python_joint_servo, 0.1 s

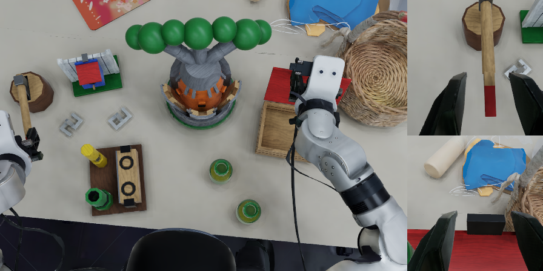R joints -61 -64 39 -4 98 25 -47, 421 -186 164, 89 -7 -46, -9 -100 -1, 48. L joints -7 63 39 -14 -102 73 48, 275 334 116, 67 22 -71, 31 -95 0, 37. Camera 96 -14 917, 24 2 -97, 7 -100 0
right.servo_j([-1.063, -1.109, 0.681, -0.068, 1.703, 0.436, -0.818])
right.gripper.move(0.048)
left.servo_j([-0.118, 1.099, 0.680, -0.241, -1.784, 1.277, 0.835])
left.gripper.move(0.037)

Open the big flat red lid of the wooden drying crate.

right.servo_j([-1.088, -1.136, 0.656, -0.096, 1.756, 0.468, -0.863])
right.gripper.move(0.050)
left.gripper.move(0.038)
